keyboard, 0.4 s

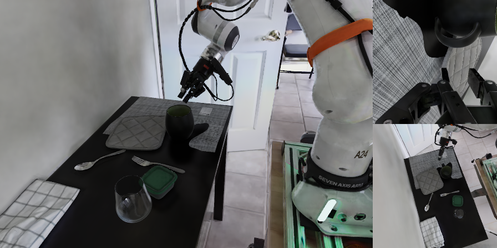R -31 457 899, -60 64 -48, -49 -77 -41, 29. Camera 551, -2 54 84, 100 4 0

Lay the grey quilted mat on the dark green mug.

> a2 f10 w8 k2 e1 j2
